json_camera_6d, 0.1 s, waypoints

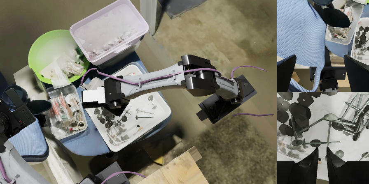R -70 67 981, -12 17 98, 56 -80 21, 14. L -343 87 706, -25 -16 96, 83 -55 13, 87. Camera 1022, 0 -24 -97
{"right": {"position": [-0.070, 0.067, 0.981], "rotation": [-0.822, -0.569, 0.000, 0.556, -0.804, 0.213], "gripper": 0.014}, "left": {"position": [-0.343, 0.087, 0.706], "rotation": [-0.503, -0.822, -0.267, 0.827, -0.547, 0.126], "gripper": 0.087}}

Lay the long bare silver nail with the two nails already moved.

{"right": {"position": [-0.070, 0.061, 0.991], "rotation": [-0.803, -0.596, 0.003, 0.586, -0.789, 0.186], "gripper": 0.014}, "left": {"position": [-0.343, 0.087, 0.706], "rotation": [-0.503, -0.822, -0.268, 0.827, -0.547, 0.126], "gripper": 0.087}}
